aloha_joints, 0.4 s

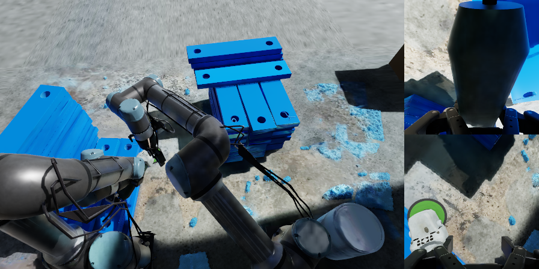R joints 132 -28 34 95 90 92, 374 209 281, -13 -11 -98, -75 -63 17, 80. L joints 83 -82 141 -11 -255 196, 365 320 189, 61 -34 -71, 50 87 1, 59. Camera -112 18 1168, 56 -1 -83, -6 -100 -3
[1.442, -1.432, 2.462, -0.195, -4.445, 3.428, 0.68, 2.303, -0.494, 0.586, 1.651, 1.566, 1.603, 0.91]

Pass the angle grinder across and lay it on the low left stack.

[1.648, -1.367, 2.494, -0.328, -4.566, 3.285, 0.21, 2.303, -0.494, 0.586, 1.650, 1.566, 1.603, 0.91]
